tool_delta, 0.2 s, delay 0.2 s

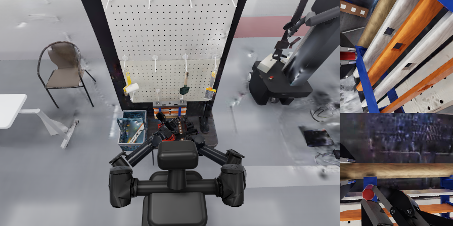R 103 1155 757, -32 1 95, 0 -100 1, 24. L 51 1117 716, 43 46 78, 65 -76 9, 13. Camera 1342, -1 82 57, 100 1 0

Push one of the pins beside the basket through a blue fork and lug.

R500500500500500500476 L502500502500500500499
